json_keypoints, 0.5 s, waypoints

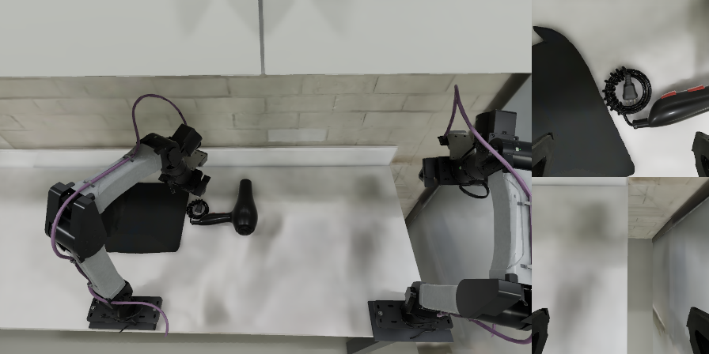R 275 -440 313, 46 0 -89, 2 -100 1, 90. L 340 244 160, 21 0 -98, -38 -92 -8, 89. Camera -173 -25 952, 57 3 -82, 2 -100 -2
{"right": {"points": [219.1, -440.1, 419.4, 273.5, -385.4, 312.4, 275.9, -495.0, 313.7]}, "left": {"points": [314.2, 243.9, 277.0, 319.2, 193.5, 155.4, 360.4, 293.7, 164.2]}}

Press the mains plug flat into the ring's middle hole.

{"right": {"points": [219.0, -440.0, 419.4, 273.5, -385.3, 312.5, 275.9, -494.8, 313.8]}, "left": {"points": [307.0, 245.2, 282.0, 310.7, 194.6, 160.2, 353.1, 295.2, 169.0]}}
